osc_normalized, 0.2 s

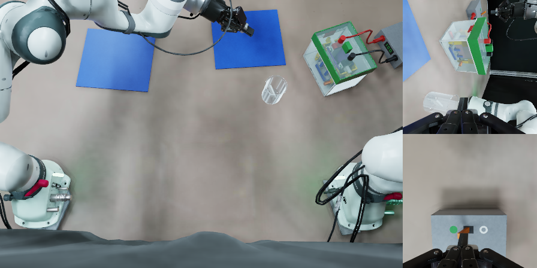R 548 -789 130, 4 1 -100, -93 -37 -4, 0. L 468 -158 201, -33 -87 -36, -12 -34 93, 0. Camera -172 1 1146, 29 0 -96, 1 -100 1

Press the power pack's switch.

[0.000, 0.001, -0.005, 0.000, 0.000, 0.000, 0.99, 0.000, 0.000, 0.000, 0.000, 0.000, 0.000, 1.00]
